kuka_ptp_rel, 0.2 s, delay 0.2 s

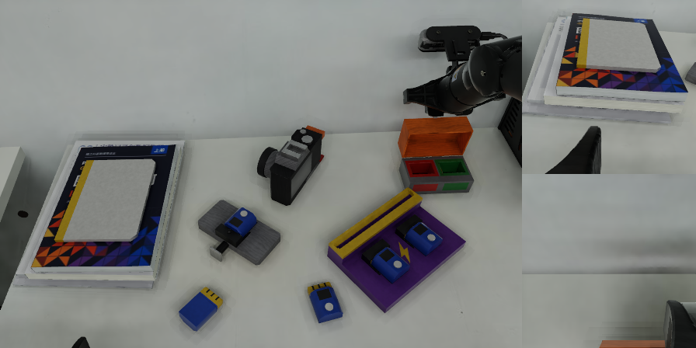R joints 7 127 -104 -7 31 11, 585 -243 108, 63 1 -78, 1 -100 0, 16. L joints -5 -3 2 -2 22 -5, 173 282 141, 94 -9 -33, -6 -99 11, 100. Camera 6 29 581, 67 3 -74, 0 -100 -4

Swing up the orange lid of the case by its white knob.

R: PTP_REL {A1 -0.03, A2 0.73, A3 -0.22, A4 -0.30, A5 -1.21, A6 0.25}
R: GRIP(10.4)
